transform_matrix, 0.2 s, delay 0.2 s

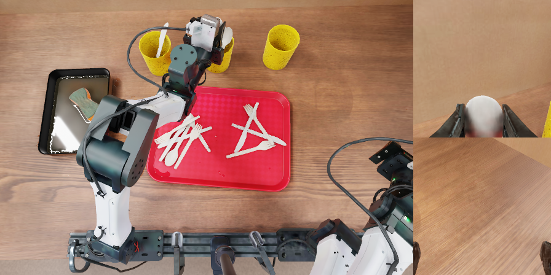R 192 -437 165, 63 -59 -51, -68 -73 -1, 95. L 545 -2 188, 89 -45 2, -45 -89 3, 30. Camera 55 30 790, 29 0 -96, -2 -100 -1
right matrix: 0.368 -0.681 0.633 0.192 -0.349 -0.732 -0.585 -0.437 0.862 -0.006 -0.507 0.165; gripper: 0.095
left matrix: -0.007 -0.446 0.895 0.545 0.036 -0.894 -0.446 -0.002 0.999 0.029 0.022 0.188; gripper: 0.030

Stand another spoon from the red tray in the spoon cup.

right matrix: 0.368 -0.683 0.631 0.192 -0.349 -0.731 -0.586 -0.437 0.862 -0.005 -0.508 0.164
left matrix: 0.038 -0.420 0.907 0.543 -0.006 -0.907 -0.420 0.009 0.999 0.011 -0.037 0.141; gripper: 0.000
